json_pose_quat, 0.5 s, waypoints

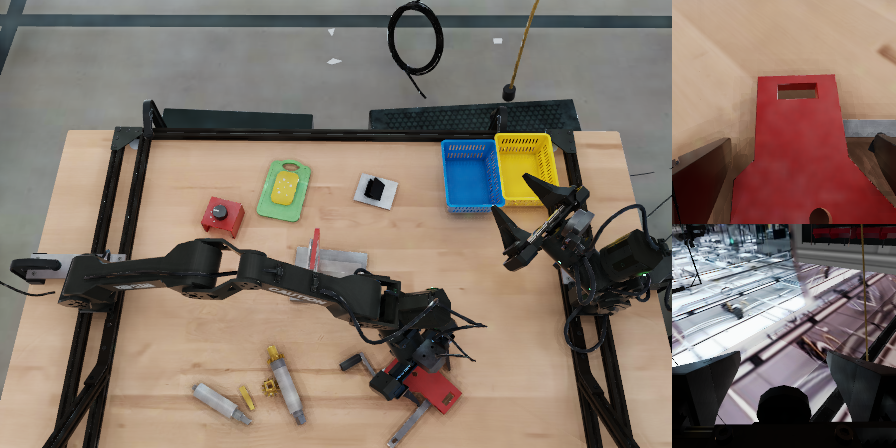R 108 -273 237, 69 69 20, -71 70 6, 80. L -153 -157 21, -54 -49 -68, -71 70 6, 79. Camera -297 2 1028, 41 1 -91, 1 -100 -1
{"right": {"position": [0.108, -0.273, 0.237], "rotation": [0.705, -0.224, 0.593, 0.318], "gripper": 0.080}, "left": {"position": [-0.153, -0.157, 0.021], "rotation": [0.375, 0.366, -0.841, 0.130], "gripper": 0.079}}

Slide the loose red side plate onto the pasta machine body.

{"left": {"position": [-0.152, -0.157, 0.021], "rotation": [0.371, 0.368, -0.842, 0.129], "gripper": 0.039}}
